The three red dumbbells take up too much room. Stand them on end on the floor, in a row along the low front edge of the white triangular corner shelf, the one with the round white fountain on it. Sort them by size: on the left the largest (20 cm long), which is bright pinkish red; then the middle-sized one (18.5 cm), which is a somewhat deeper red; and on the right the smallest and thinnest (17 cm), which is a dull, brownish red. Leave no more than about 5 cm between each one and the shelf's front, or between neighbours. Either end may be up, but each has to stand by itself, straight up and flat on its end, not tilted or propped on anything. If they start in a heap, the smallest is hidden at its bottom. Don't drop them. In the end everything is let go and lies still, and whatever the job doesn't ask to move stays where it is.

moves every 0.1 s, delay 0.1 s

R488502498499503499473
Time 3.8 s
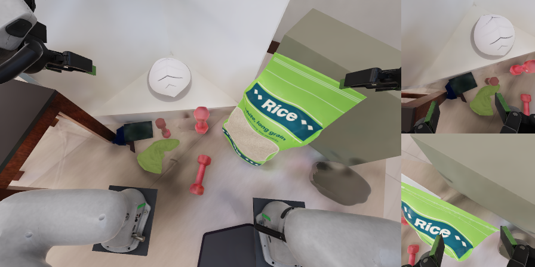C569 R600589317503587549600502492088e573546168 L421588331504588548599501490087e424546181

R476505495497505497473
R455515499495509493476
R444522505494512492486
R439529510497511491500
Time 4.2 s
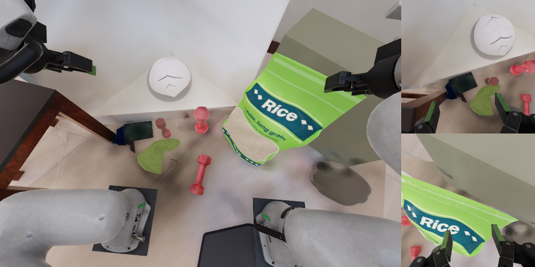C569 R588593316513589544598495482063e570546169 L421588331504588548599501490087e424546181

R442528512499508493500
R445529510503504495500
R443531510504502496500
R444533508506500497500
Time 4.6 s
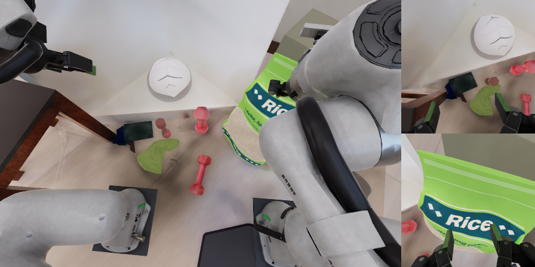C569 R563605321526587542595485473061e564541175 L421588331504588548599501490087e424546181

R444534506507499498500
R445534505510497500500
R445535503511496501500
R446536502511496502500
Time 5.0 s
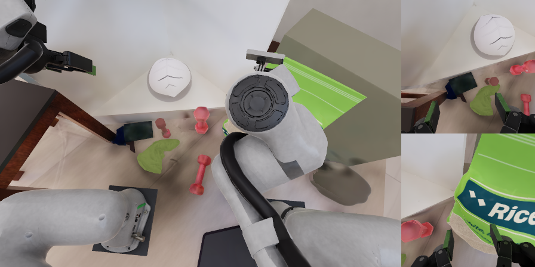C569 R539618323526581553596486474061e559538180 L421588331504588548599501490087e424546181

R446536502511496502500
R445536501512494503500
R445536499513494503500
R447536496512493503500
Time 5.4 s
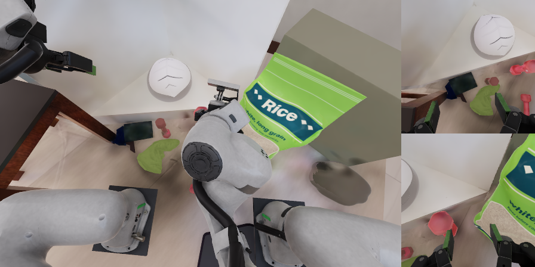C569 R516633323518571568598494481061e547541183 L421588331504588548599501490087e424546181

R447536496512493503500
R447536495511493503500
R447538493510493502500
R446537491509493502500
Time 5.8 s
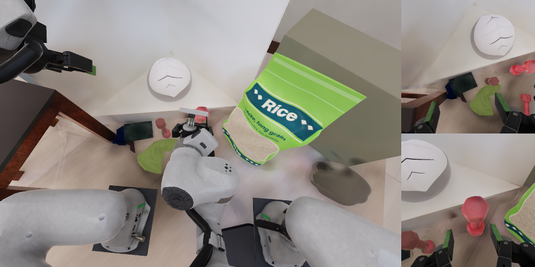C569 R493648320507559580600500491061e531556180 L421588331504588548599501490087e424546181

R447537490508493502500
R449538488506493500500
R449538487505494500500
R453536488502496499500
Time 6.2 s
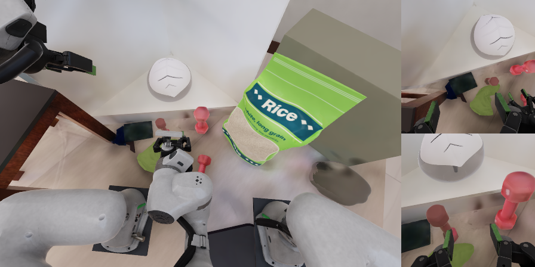C569 R471664315497551586600502503061e522577175 L421588331504588548599501490087e424546181

R458535489501497498500
R473525495
R486516500
R497506501
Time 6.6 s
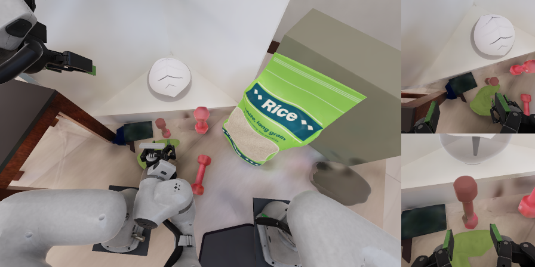C569 R457676311494549587600500507061e518589176 L421588331504588548599501490087e424546181

R498502499
hold
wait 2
R500506512
R500511525
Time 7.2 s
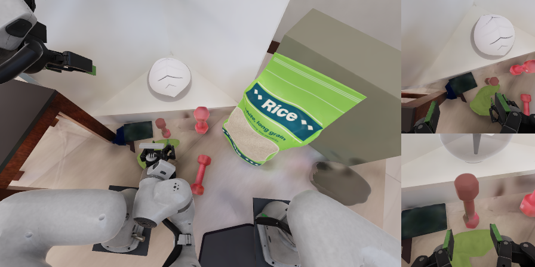C569 R456677312495549587600500506061e516591178 L421588331504588548599501490087e424546181

R498518535
R496520535
R496515525
R496513521
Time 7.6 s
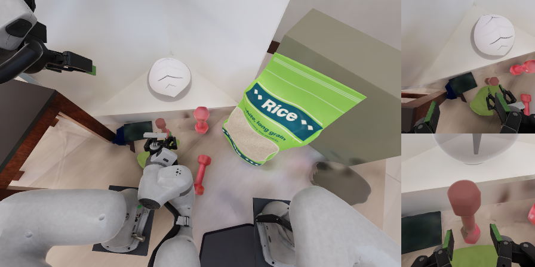C569 R457684325495549587600500506061e509597186 L421588331504588548599501490087e424546181

R497514522
R497514522
R497512519
R497505507499499500460
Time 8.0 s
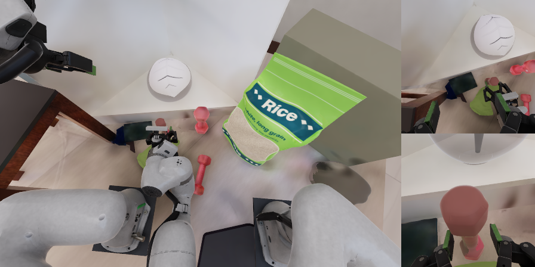C569 R456689333495549587600500506061e505601194 L421588331504588548599501490087e424546181

R498502500500499500460
R499500498500500500460
R501500499500500500460
R500500500500500500462
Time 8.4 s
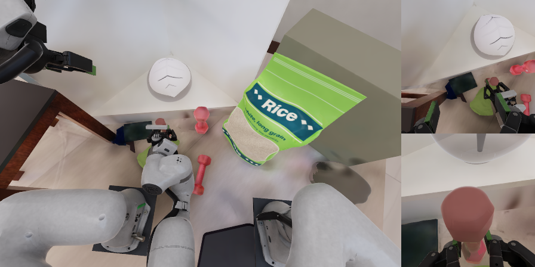C569 R455690334494550587600500507033e504602195 L421588331504588548599501490087e424546181

R500500500500500500472
R500501500500500500473
R500500500500500500473
R500500500500500500473
R500501500
hold
R500500500
R500500500
R500496500
R500492500
R500481500
R500471501
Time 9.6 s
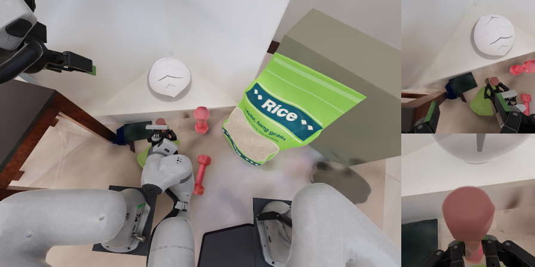C569 R456689334494550586600500507027e504601195 L421588331504588548599501490087e424546181

R499462502
R500462501
R500476500
R500488500
